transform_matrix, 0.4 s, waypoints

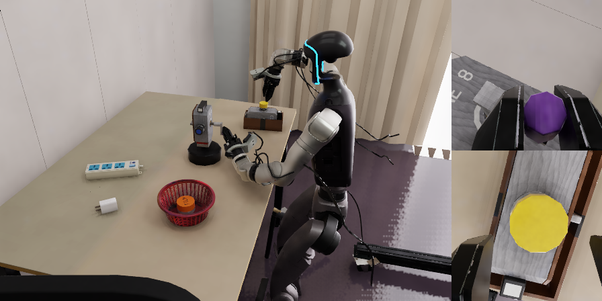R 297 -310 140, 23 12 -97, 45 -89 0, 53. L 360 -8 116, 67 -63 40, 7 -48 -88, 17. Camera -97 1120 756, 32 -80 -51, -93 -37 0
right matrix: 0.864 0.448 0.229 0.297 0.432 -0.894 0.118 -0.310 0.257 -0.003 -0.966 0.140; gripper: 0.053
left matrix: -0.739 0.073 0.669 0.360 -0.615 -0.477 -0.627 -0.008 0.273 -0.876 0.398 0.116; gripper: 0.017

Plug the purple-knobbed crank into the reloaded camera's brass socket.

right matrix: 0.865 0.447 0.229 0.297 0.431 -0.895 0.117 -0.310 0.257 -0.003 -0.966 0.140; gripper: 0.054
left matrix: -0.706 0.102 0.701 0.362 -0.650 -0.488 -0.583 0.024 0.283 -0.867 0.411 0.146; gripper: 0.000
